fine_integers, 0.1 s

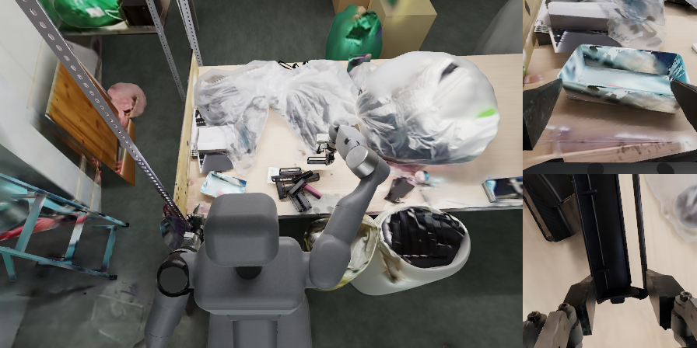R 638 -374 87, 13 0 -99, 99 -8 13, 43. L 362 219 135, 95 -16 -27, -16 -99 1, 88. Camera -177 -49 1339, 51 2 -86, 0 -100 -2
63764,-37411,8655,22392,20695,1378,4301,36176,21934,13488,24120,-1887,18269,8820

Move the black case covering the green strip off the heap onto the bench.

63917,-40212,7656,23068,20476,1406,0,36174,21917,13482,24115,-1885,18266,8820
